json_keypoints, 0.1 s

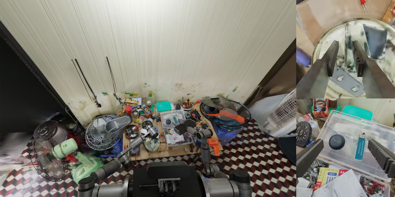R 533 -190 253, 74 30 -60, 44 -90 8, 62. L 470 39 53, 13 -6 -99, -38 -93 0, 19. Camera -68 65 1294, 65 -1 -76, -4 -100 -2
{"right": {"points": [444.9, -226.4, 325.9, 515.5, -153.3, 250.1, 551.0, -226.6, 256.6]}, "left": {"points": [453.9, 46.1, 171.7, 462.4, 21.2, 52.9, 477.3, 57.7, 52.9]}}

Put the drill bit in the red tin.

{"right": {"points": [443.3, -225.5, 321.0, 513.7, -151.7, 245.5, 549.5, -225.5, 251.7]}, "left": {"points": [453.9, 47.0, 169.8, 462.8, 21.9, 51.1, 477.6, 58.2, 51.0]}}
